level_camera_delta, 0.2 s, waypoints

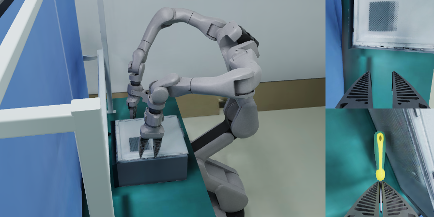R -179 1222 1650, -11 98 -15, -25 -17 -95, 5. L -67 1057 1176, -15 99 -4, 97 15 20, 58. Camera 1314, 0 56 83, 100 0 0

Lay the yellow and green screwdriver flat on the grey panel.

R505439504500500500495 L500500500500500500502
